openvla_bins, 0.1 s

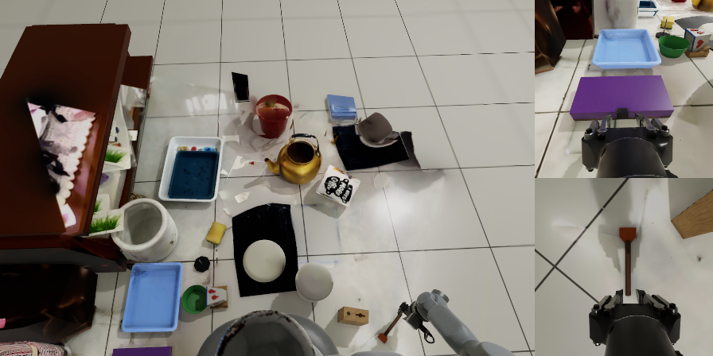R 571 589 1384, 0 48 88, -71 -62 34, 24. L -508 812 1248, -3 -29 96, 100 -4 2, 45. Camera 1542, 0 -48 -88

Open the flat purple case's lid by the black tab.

128 128 128 128 128 128 64 127 127 130 129 128 128 118
